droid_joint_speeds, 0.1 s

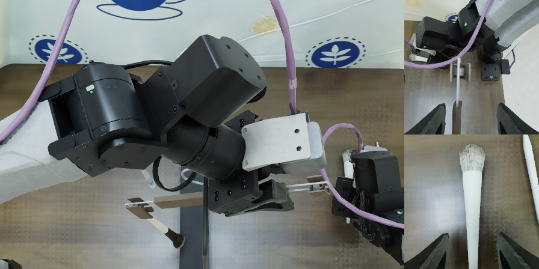R joints 13 56 12 -12 12 17, 223 -298 33, 57 -10 -82, -15 -99 1, 40. L joints -68 92 102 -57 21 12, 105 -99 344, -8 -74 -67, -100 1 10, 44. Camera -83 -8 808, 48 1 -88, 2 -100 0

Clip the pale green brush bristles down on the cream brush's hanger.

[0.00, 0.00, 0.00, 0.00, 0.00, 0.00, 0.56, 0.01, -0.02, -0.02, 0.04, 0.01, -0.02, 0.51]
